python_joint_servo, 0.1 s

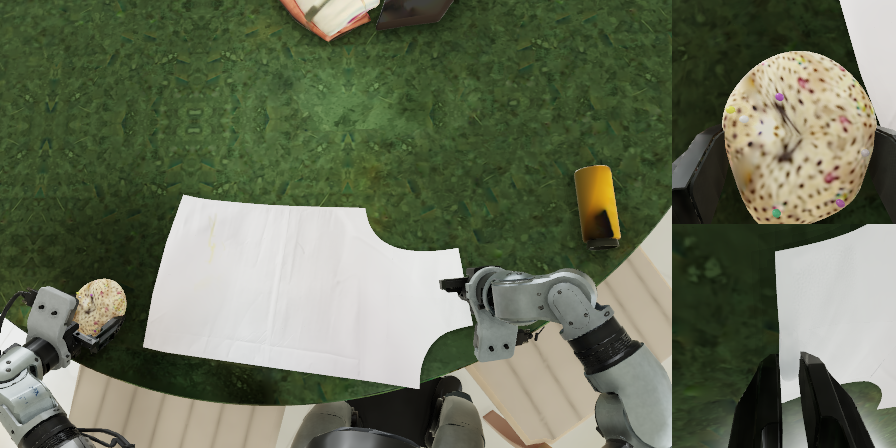R joints -75 -51 53 9 -41 -63 57, 279 -75 36, 11 25 -96, -28 94 21, 8. L joints 18 70 43 38 -25 13 -73, 150 457 38, 62 -16 -77, -24 -97 0, 70. Camera 181 13 849, 19 13 -97, 18 -98 -10
right.servo_j([-1.308, -0.883, 0.918, 0.151, -0.708, -1.099, 0.993])
right.gripper.move(0.008)
left.servo_j([0.317, 1.214, 0.752, 0.667, -0.440, 0.235, -1.271])
left.gripper.move(0.070)

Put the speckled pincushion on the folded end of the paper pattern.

right.servo_j([-1.371, -0.907, 0.895, 0.328, -0.522, -1.216, 0.902])
right.gripper.move(0.000)
left.servo_j([0.366, 1.185, 0.758, 0.296, -0.496, 0.382, -1.209])
left.gripper.move(0.030)
